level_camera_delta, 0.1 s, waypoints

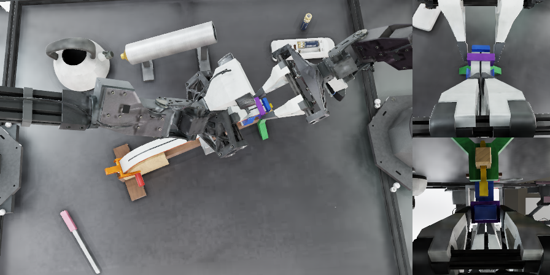R 111 682 247, -80 49 -35, 40 0 -92, 37. L 73 663 231, 66 70 29, 41 -1 -91, 0. Camera 782, 0 97 26, 100 0 0

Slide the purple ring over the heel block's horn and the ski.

R492501498500500500463 L500499500500500500500
